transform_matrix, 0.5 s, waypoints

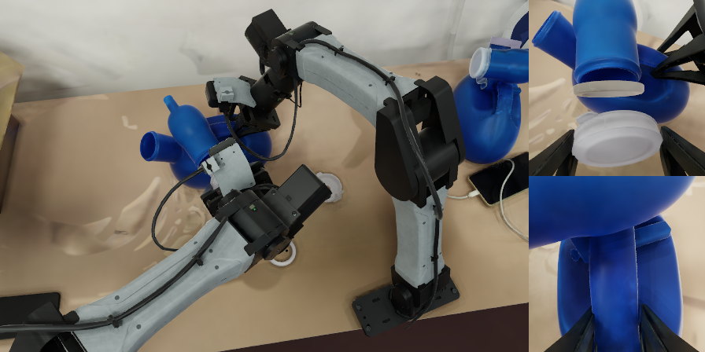R 408 -112 119, 3 62 -78, 100 -9 -3, 32. L 285 -61 169, 80 9 -60, 19 -98 11, 62. Camera 3 1 803, 38 -17 -91, -36 -93 3
right matrix: 0.084 0.996 0.032 0.408 0.777 -0.085 0.624 -0.112 0.624 -0.027 -0.781 0.119; gripper: 0.032
left matrix: 0.574 0.186 0.797 0.285 0.197 -0.977 0.085 -0.061 0.794 0.108 -0.598 0.169; gripper: 0.062

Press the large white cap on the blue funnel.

right matrix: 0.083 0.995 0.047 0.411 0.768 -0.094 0.633 -0.111 0.635 -0.016 -0.772 0.125; gripper: 0.000
left matrix: 0.575 0.184 0.797 0.284 0.196 -0.977 0.084 -0.061 0.794 0.108 -0.598 0.168; gripper: 0.021
